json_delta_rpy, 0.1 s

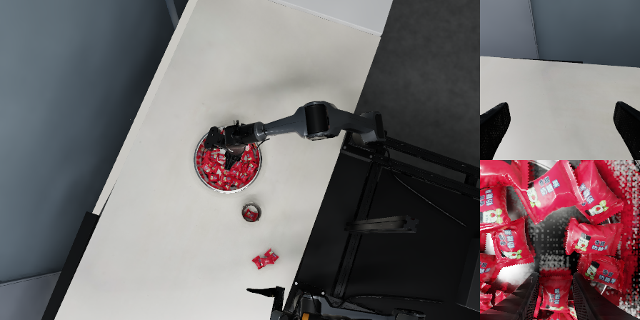R 389 -103 18, -3 -2 -100, 0 -100 2, 32. L 190 335 339, 92 12 -37, 13 -99 0, 100. Camera 282 164 1463, 6 -16 -98, -93 -35 0

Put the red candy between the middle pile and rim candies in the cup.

{"right": {"position": {"x": -0.8, "y": -0.4, "z": -0.3}, "grip": 0.31}}
